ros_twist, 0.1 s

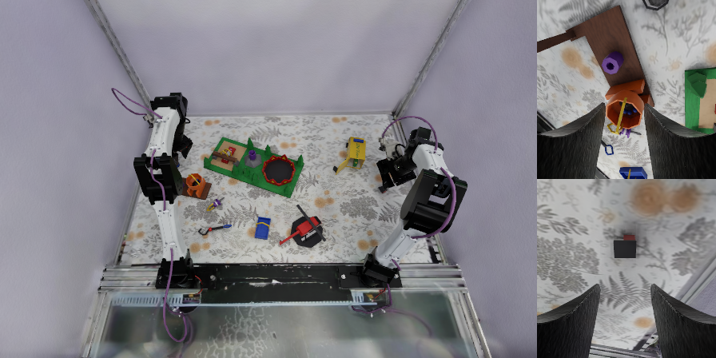R 323 -434 84, 24 9 -97, 34 -94 -1, 56. L 410 366 145, -1 37 -93, 79 -56 -24, 40. Camera -170 14 965, 51 2 -86, 0 -100 -2

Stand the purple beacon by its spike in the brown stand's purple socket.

right_twist: {linear: {x: 0.000, y: 0.000, z: 0.000}, angular: {x: 0.00, y: 0.00, z: 0.00}}
right_gripper: {position: 0.055}
left_twist: {linear: {x: -0.070, y: -0.020, z: 0.015}, angular: {x: -0.41, y: 0.12, z: -0.41}}
left_gripper: {position: 0.039}
